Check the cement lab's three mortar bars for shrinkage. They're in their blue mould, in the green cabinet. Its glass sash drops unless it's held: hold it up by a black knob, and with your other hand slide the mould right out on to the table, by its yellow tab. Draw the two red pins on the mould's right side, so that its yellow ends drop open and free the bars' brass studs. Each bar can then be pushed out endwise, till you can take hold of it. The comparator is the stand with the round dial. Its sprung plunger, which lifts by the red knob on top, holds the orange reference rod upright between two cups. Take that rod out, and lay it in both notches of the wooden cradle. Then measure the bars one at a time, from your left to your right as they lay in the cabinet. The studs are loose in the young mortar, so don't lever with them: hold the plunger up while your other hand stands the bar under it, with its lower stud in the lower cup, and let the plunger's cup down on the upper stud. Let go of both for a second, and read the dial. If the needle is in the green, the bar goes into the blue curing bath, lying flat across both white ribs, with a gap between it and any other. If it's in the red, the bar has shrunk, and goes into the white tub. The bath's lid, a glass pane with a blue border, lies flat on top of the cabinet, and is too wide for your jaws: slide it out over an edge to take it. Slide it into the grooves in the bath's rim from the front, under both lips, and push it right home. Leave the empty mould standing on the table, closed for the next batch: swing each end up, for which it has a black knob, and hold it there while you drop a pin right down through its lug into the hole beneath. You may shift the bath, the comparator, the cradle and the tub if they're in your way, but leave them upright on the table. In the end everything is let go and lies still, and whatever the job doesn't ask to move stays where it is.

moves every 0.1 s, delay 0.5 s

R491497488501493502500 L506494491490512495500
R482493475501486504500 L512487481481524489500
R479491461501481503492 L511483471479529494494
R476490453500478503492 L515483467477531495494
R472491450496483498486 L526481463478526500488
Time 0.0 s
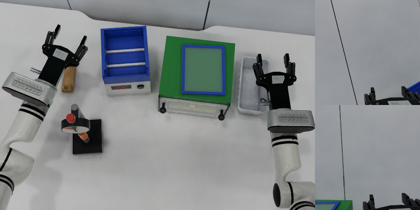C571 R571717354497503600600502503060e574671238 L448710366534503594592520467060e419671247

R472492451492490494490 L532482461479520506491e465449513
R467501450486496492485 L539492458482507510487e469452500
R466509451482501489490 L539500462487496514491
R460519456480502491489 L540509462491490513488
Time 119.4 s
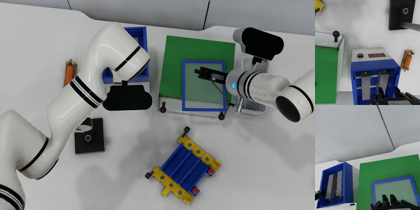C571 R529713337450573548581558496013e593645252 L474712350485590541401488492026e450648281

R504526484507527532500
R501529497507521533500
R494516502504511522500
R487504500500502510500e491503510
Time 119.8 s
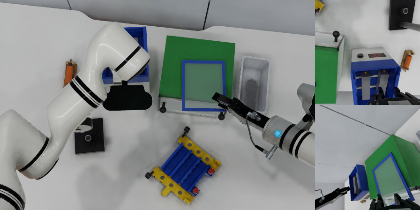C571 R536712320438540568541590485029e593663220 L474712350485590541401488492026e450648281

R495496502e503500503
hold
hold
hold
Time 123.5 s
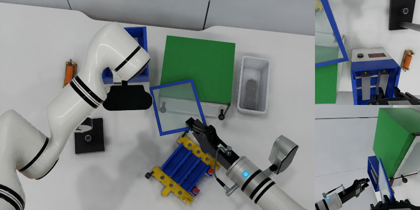C571 R511707307430530565511594468004e592664212 L474712350485590541401488492026e450648281

R470514502512511509497e458574440
R479534504511521513497e350584354
R478528511517520513497
R486533511514522519497e394533452
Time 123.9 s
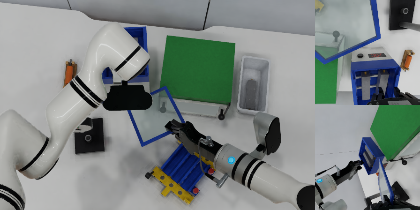C571 R500705305428542555526590467004e602651233 L474712350485590541401488492026e450648281

R495517519512521518498e427516484
R508501529512523514498e448509494
R519498532509523509497e463505496
R517500522504516505497e478503498
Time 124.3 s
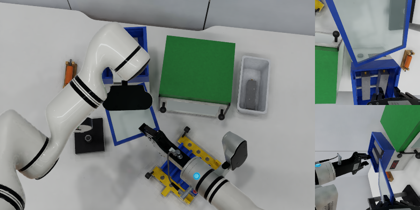C571 R488714305431526567519597482004e582673216 L474712350485590541401488492026e450648281

R503500506499505504497
R497496500
R498497500
R498497500
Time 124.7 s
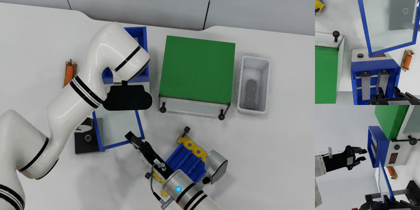C571 R486718309439510579505600492004e564679208 L474712350485590541401488492026e450648281

R498497500
R498497500
R499498500
hold
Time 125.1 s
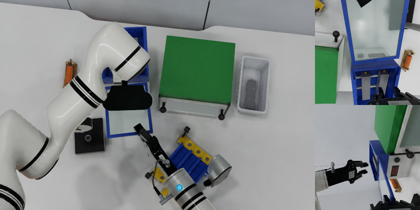C571 R487719310442509581502600490004e560679208 L474712350485590541401488492026e450648281

hold
hold
R507490498494496494497
R515480496487493489497
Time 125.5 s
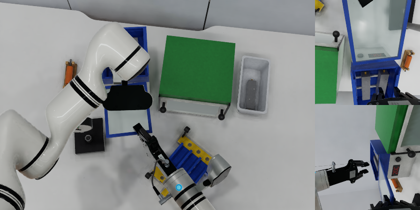C571 R487718310442508581501600491004e561679207 L474712350485590541401488492026e450648281

R525471494486491484497
R526472493486490481497
R526468494487489479497
R525467496489489478497e551369645
R526466503493491478497e503334636
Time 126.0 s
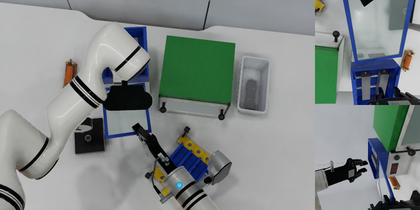C571 R489714309439520577507598480004e571675212 L474712350485590541401488492026e450648281

R528462510495495478497e460315605
R524465518500498483497e458360563
R519469523504501489497e468408530
R509476521506500494497e485456508
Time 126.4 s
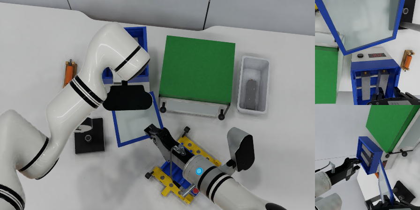C571 R495705302436550559528586457004e594653237 L474712350485590541401488492026e450648281

R501490508503499498497
R500497503
R501497504
R501497504
